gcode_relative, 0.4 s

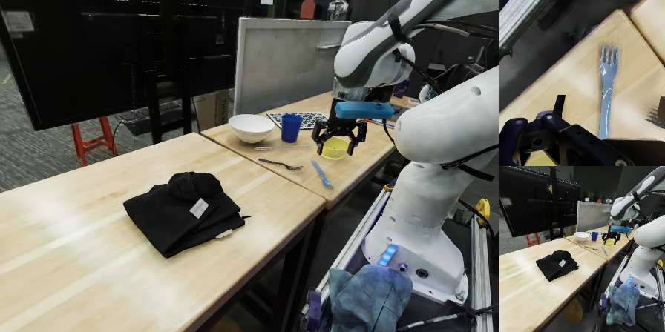R 235 -133 96, -5 3 -100, 74 67 -2, 89. Camera 42 587 458, 48 -70 -52, -80 -60 7

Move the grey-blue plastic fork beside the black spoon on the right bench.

G91 G1 X-5.0 Y3.3 Z-4.9 A0.6 B0.5 C-0.1 S89.4
